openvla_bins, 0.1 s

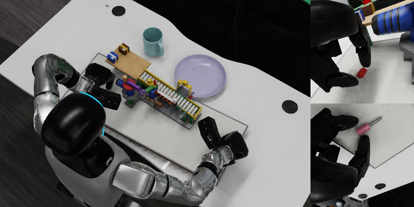R 218 134 1465, -36 11 93, 74 -58 35, 23, tips -9 68 131, -7 101 128, -48 45 62. L -182 -45 1544, -8 44 89, -65 65 -38, 27, tips 5 -71 131, 6 -102 130, -40 -46 63. Camera 1383, 0 -50 -86

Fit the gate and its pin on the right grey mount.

128 128 128 128 129 127 0 129 132 127 129 125 127 128 128 128 128 129 129 129 128 129 62 128 128 128 128 128 128 128 128 128
